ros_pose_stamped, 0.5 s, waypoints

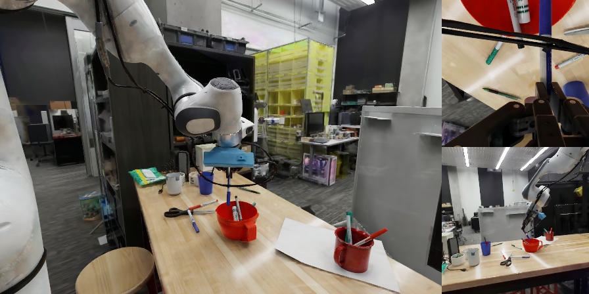R 567 -41 190, 45 23 -86, -44 90 1, 10. Camera -44 -406 432, 82 54 -20, 54 -84 -1
pose: {position: {x: 0.5671, y: -0.0413, z: 0.1895}, orientation: {x: -0.216, y: 0.941, z: 0.063, w: 0.254}}
gripper: {position: 0.0101}

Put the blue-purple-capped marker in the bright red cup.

pose: {position: {x: 0.5565, y: -0.0492, z: 0.1263}, orientation: {x: -0.220, y: 0.940, z: 0.060, w: 0.254}}
gripper: {position: 0.0001}
